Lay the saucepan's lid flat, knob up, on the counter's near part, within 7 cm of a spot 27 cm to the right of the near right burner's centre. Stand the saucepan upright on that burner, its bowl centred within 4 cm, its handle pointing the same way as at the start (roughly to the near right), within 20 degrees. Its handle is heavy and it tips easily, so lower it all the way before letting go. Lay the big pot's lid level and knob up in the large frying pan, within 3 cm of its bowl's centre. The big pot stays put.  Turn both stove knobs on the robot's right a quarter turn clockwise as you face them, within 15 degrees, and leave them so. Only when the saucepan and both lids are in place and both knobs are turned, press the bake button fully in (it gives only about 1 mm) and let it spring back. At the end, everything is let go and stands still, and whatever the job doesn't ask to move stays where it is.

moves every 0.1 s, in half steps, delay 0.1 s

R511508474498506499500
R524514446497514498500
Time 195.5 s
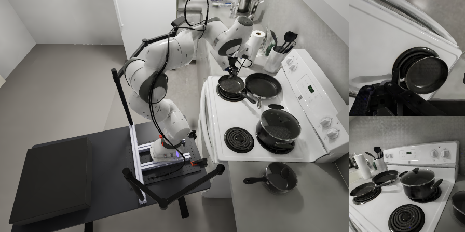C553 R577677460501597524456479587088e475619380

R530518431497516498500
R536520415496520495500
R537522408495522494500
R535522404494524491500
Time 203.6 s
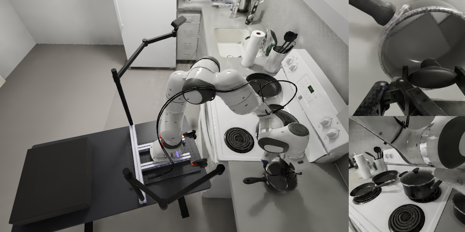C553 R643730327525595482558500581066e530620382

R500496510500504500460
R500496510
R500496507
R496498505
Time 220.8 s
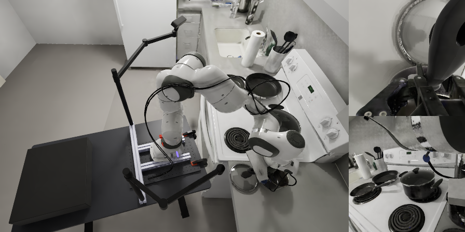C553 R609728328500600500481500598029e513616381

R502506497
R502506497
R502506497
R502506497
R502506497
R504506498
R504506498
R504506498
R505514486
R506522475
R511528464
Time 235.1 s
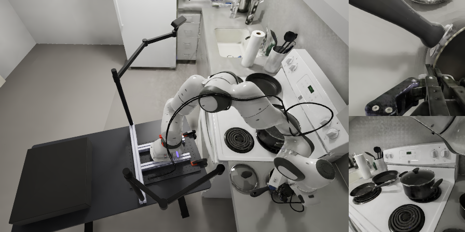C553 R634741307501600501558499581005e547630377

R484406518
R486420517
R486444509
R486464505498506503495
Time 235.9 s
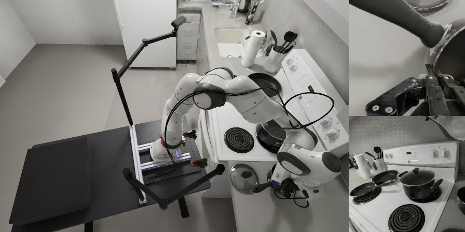C553 R632730309500600501558499582005e542626378

R497492500
hold
hold
R499504502
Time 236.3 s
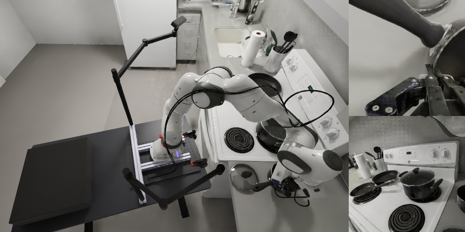C553 R632728309500600501558499581005e541626378

R500504500
hold
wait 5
R484494518500502500495
R466488537500504500495
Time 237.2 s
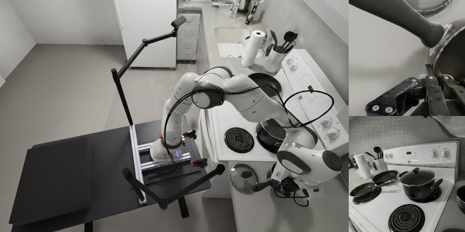C553 R631728309500600501558499581005e540625378

R448482559501508498495
R436476572502508497495
R435474574504508495495
R432474577502508494495
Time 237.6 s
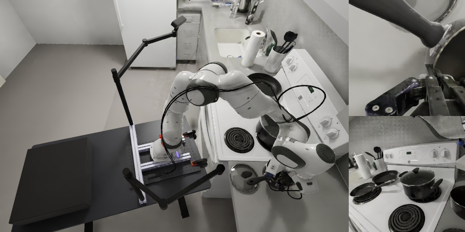C553 R625727316498600501561501580005e533622380

R432478577502508494495
R439482574502508494495
R442486577502508494495
R446486579502508494495
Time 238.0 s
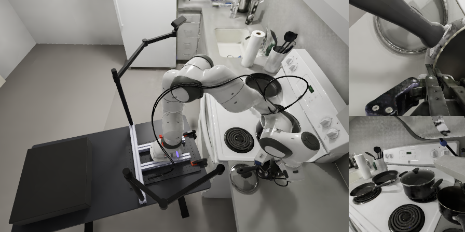C553 R616725327498600501563500577005e519617381

R451488578502508494495
R453490582502508494495
R455490583502508494495
R458492578500508493495
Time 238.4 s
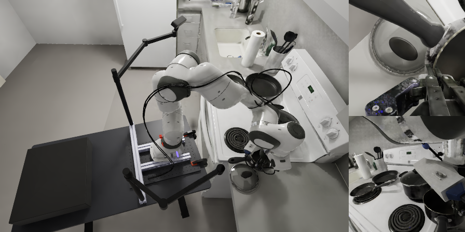C553 R608724339498600502566499575005e507615382

R460494580500508493495
R460496582500508493495
R464496578500506493495
R467500580500506493495
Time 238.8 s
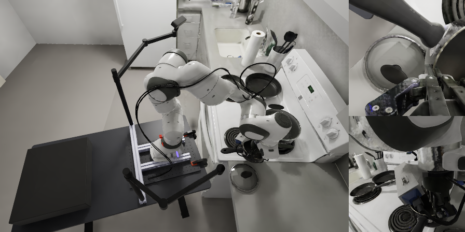C553 R601725351498600503568499573005e497615382

R469502581500508493495
R471502578500508493495
R473508579500508493495
R476510578500508493495
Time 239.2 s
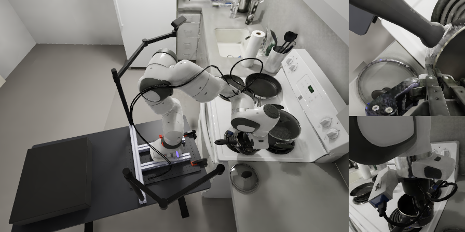C553 R596728364499600504570498571005e489615383

R479510574502506494495
R486516561502506494495
R492520546502506494495
R498522533502506494495
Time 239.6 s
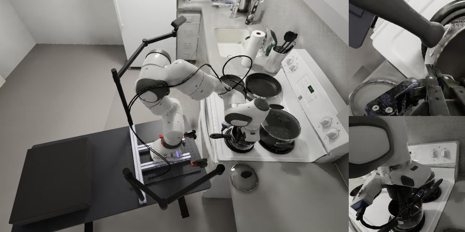C553 R592732374499600503571498571005e485616384

R501518526504506495495
R505510521504506495495
R508508516504506495495
R512508511504506495495
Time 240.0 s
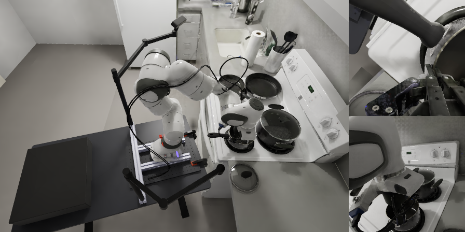C553 R590736378500600503571498570005e484616384

R513510509504506495495
R513512509504504498495
R513514509504504498495
R516512509504506498495
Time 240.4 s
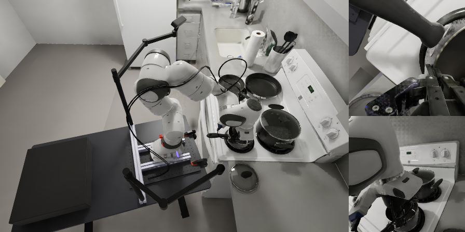C553 R590738378501600503571497570005e484616384

R518508506504506498495
R519504504504506498495
R518502503503506500495
R518502503503506500495
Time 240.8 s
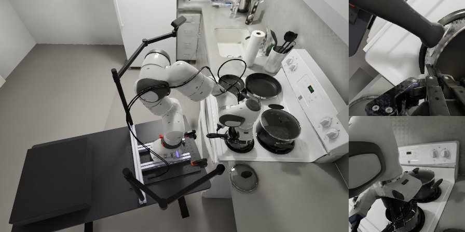C553 R590738379502600503571497570005e485616384

R518502503503506500495
R518502503
R514500501
R510500497
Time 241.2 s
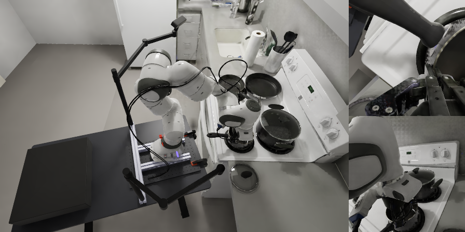C553 R591739380502600504572495569005e486616384

R505498496
R501500496
R498500496
R495500496
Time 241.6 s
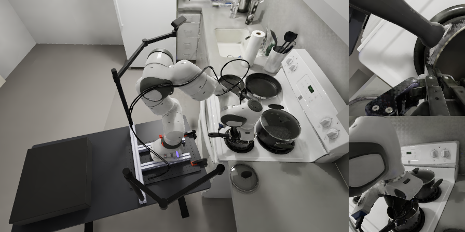C553 R592739380502600504573496568005e487616384

R495500496
R495500496
R496500499
R496500499
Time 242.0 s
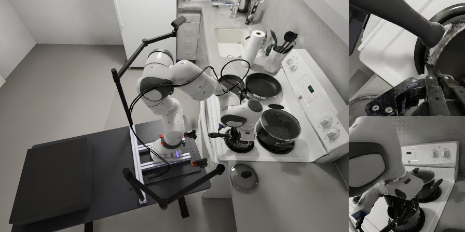C553 R592739379502600504573496568005e488615385

R496500502
R496500502
R496500502
R496500502502498501535
R496500502502498501535
R496500502502498501534
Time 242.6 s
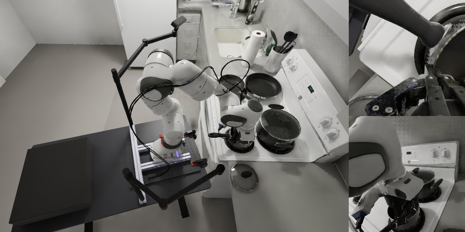C553 R592739379502600504573496568011e488615385

R497498500500498500521
R500498500501498498508
hold
hold
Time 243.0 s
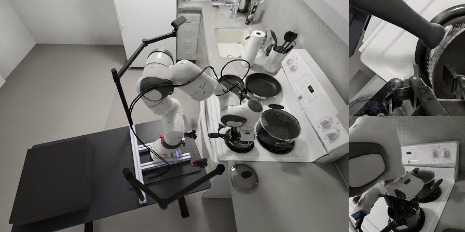C553 R592739379502600504573496568039e488615385

hold
hold
hold
hold
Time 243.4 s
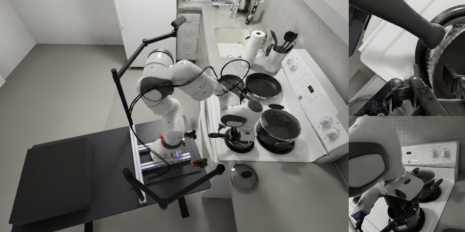C553 R592739379502600504573496569039e488615385

hold
R503460500500496497518
R503420500498492496518
R520382507496482495539
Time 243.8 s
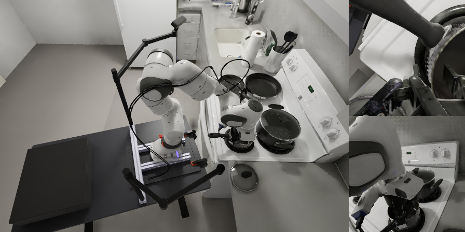C553 R592737379502600504572496569046e486616384

R534358515494474491525
R564368531489466487521
R589388544488460486507
R597424547487462491500
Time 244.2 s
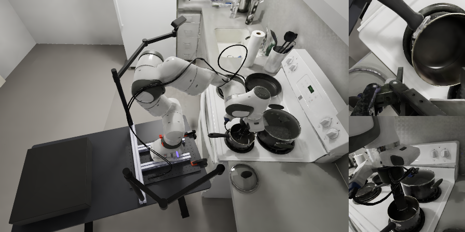C553 R599717382508600504562492578079e479617384

R596452542486464495500
R596472535487468498500
R578490522487476501500
R585496522487478501500
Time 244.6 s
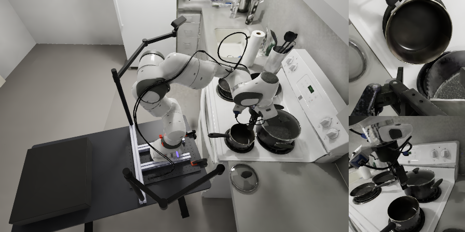C553 R610706388515599503546490588079e483617383

R593498525488478499500
R603494532488476496500
R589500527490480497500
R592504529490480497500
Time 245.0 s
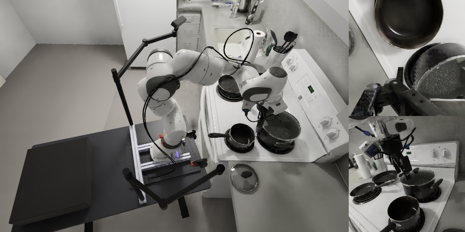C553 R620703392518598501535492593079e491615384

R598508531490480497500
R610508535489478495500
R594512531491482496500
R597518533492482497500
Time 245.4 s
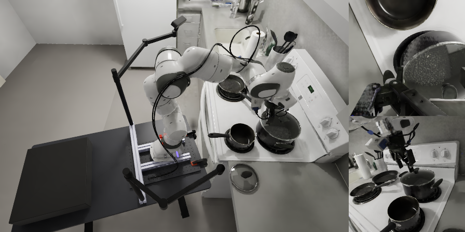C553 R631701395521598500525495597079e500614386

R600522535492482497500
R603522535494482495500
R594524533494484498500
R585526532494486498500
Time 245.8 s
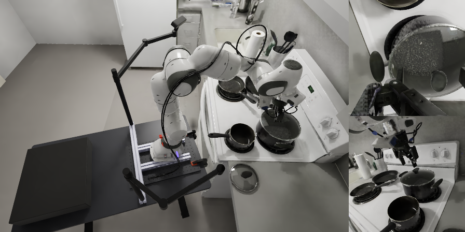C553 R642700398524597499516497599079e509615389

R576528528496490499500
R567526526496492499500
R557526524496492499500
R550526523498492499500
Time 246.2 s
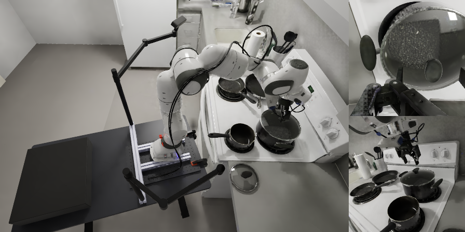C553 R650701400525597499511498599079e517616391

R545526523498494499500
R541526522
R541526522497496500500
R541526522
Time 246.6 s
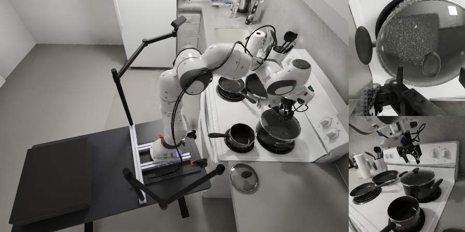C553 R654701401526597499508498600079e520616392

R536528521497496500500
R532528521
R526528519
R523526516
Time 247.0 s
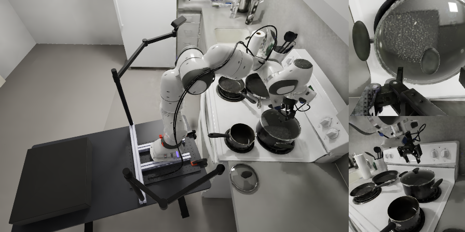C553 R656701401526597499507499600079e522617393

R522524518
R520524517
R519522514
R516516509
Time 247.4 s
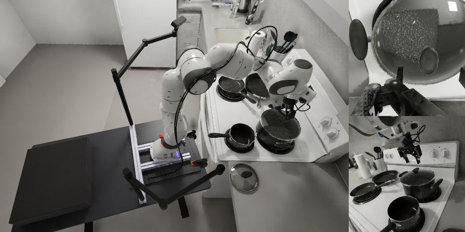C553 R657703403526597499506499600079e524617393

R509508504
hold
R498496499
R494494498
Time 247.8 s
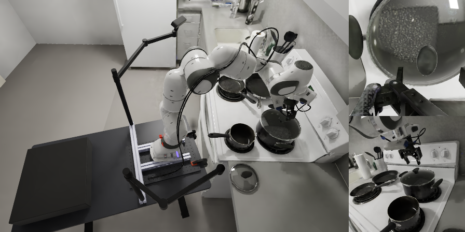C553 R660705404526597498506500600079e527618394

R493496500
R491496499
R491496499
R491496499
R491496499
R491498499
R491498499
R491500499
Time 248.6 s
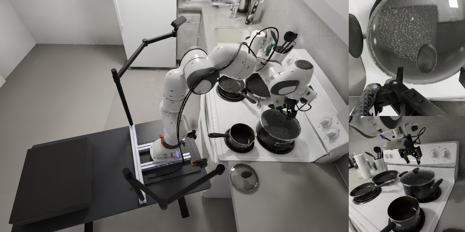C553 R660704404526597499506500600079e526618394

R491502499
R491504499
R494504498
R496502499
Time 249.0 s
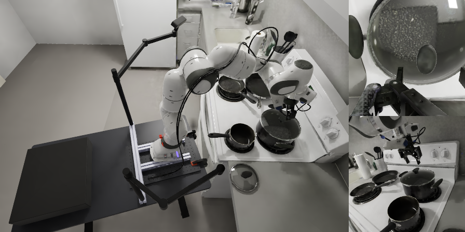C553 R659704404526597499506500600079e526618394

hold
hold
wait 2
R510528500500494500492
R518556503500490500492
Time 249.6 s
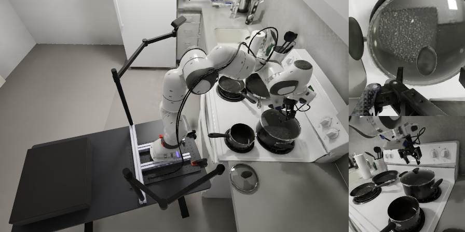C553 R659705404526597499507500600078e526618394

R526574504498488499492
R536584504500484497500
R539572504500486497500
R539556501500488497500
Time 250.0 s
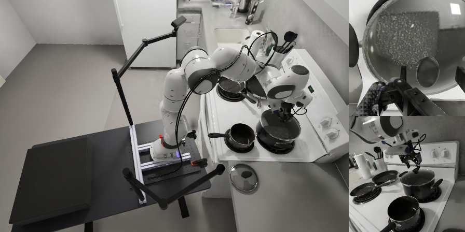C553 R659713404525597500504499600070e528619395

R533534499500492497460
R528518498500494497460
R527508497500494497460
R527506497500494497460
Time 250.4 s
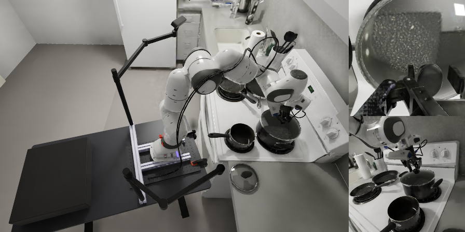C553 R660718404524597500502500600044e531620396

R526506499500494497464
R526506501500492497464
R524506500500494497464
R523506499
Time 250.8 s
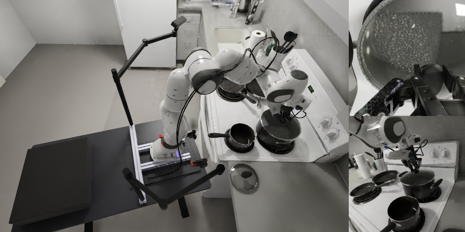C553 R660718404525597500501500600036e531620396

R519506501
R516506502
R512506501
R509488501
